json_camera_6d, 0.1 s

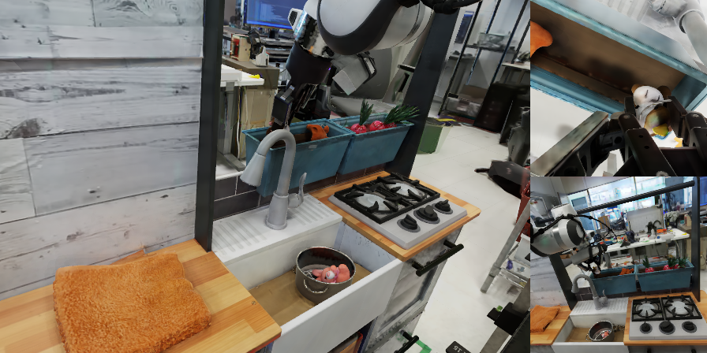R 35 -105 692, -31 69 66, -48 48 -73, 35. Camera 519, 13 -89 -44
{"arm": {"position": [0.035, -0.105, 0.692], "rotation": [0.821, 0.543, -0.176, -0.477, 0.484, -0.734], "gripper": 0.035}}

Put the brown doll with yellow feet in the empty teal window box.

{"arm": {"position": [0.028, -0.095, 0.704], "rotation": [0.812, 0.559, -0.167, -0.481, 0.480, -0.733], "gripper": 0.000}}
